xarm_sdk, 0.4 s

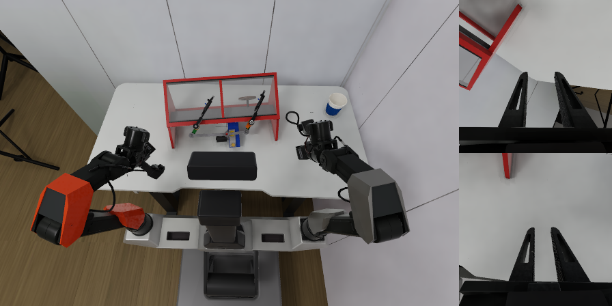R 254 -290 128, 61 2 -79, 23 -96 15, 20. L 235 302 127, 62 1 -78, -57 69 -44, 33. Camera -194 -37 892, 48 3 -87, 4 -100 -2
right.set_servo_cartesian([254.3, -290.3, 127.9, 169.1, -36.2, 20.0])
right.set_gripper_position(168)
left.set_servo_cartesian([234.8, 302.3, 126.7, -150.5, 26.1, -126.7])
left.set_gripper_position(275)

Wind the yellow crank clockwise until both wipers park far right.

right.set_servo_cartesian([250.3, -295.7, 125.8, 169.0, -36.3, 19.8])
right.set_gripper_position(169)
left.set_servo_cartesian([234.8, 302.3, 126.7, -150.6, 26.1, -126.8])
left.set_gripper_position(272)
